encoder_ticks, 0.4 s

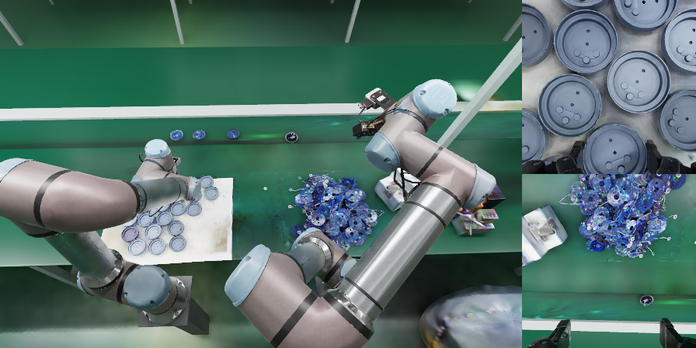R joints 44 -128 110 -94 -70 -42, 369 -368 434, 50 -3 -87, 0 100 -3, 88. L joints 74 -82 134 -142 -90 19, 420 322 15, 0 0 -100, 57 82 0, 64. Camera -198 -4 1062, 56 -3 -83, -3 -100 1
2548,595,3295,977,1246,1570,88,2886,1111,3575,437,1028,2269,64

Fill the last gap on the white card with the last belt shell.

2548,595,3295,977,1246,1570,88,2887,1103,3568,457,1026,2270,78
